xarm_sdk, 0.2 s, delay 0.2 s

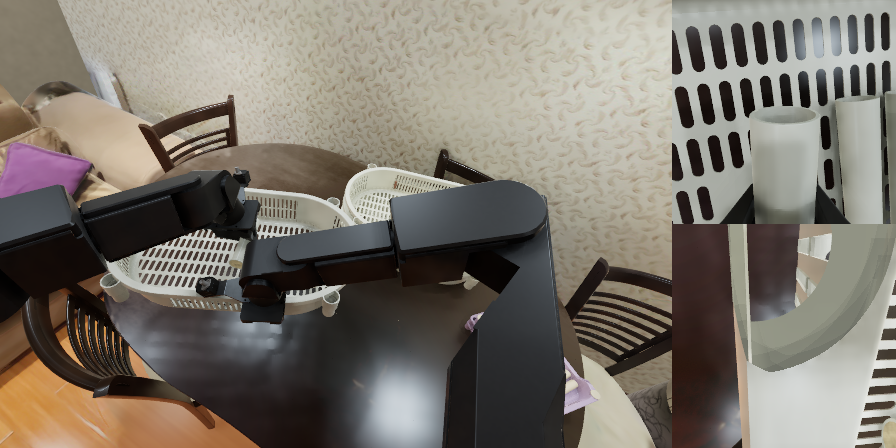R 391 -40 235, 12 -1 -99, 98 -13 12, 12. L 557 0 255, 16 -29 -94, -26 -94 24, 27. Camera 103 -52 776, 67 -20 -71, -15 -98 14
right.set_servo_cartesian([390.8, -40.2, 235.3, 172.9, -0.4, 82.4])
right.set_gripper_position(103)
left.set_servo_cartesian([557.3, 0.3, 255.4, 165.6, -12.9, -12.2])
left.set_gripper_position(226)

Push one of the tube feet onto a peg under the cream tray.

right.set_servo_cartesian([397.8, -43.9, 242.9, 172.4, -0.5, 81.5])
right.set_gripper_position(0)
left.set_servo_cartesian([567.8, 33.1, 307.5, 163.4, -20.8, -16.0])
left.set_gripper_position(0)
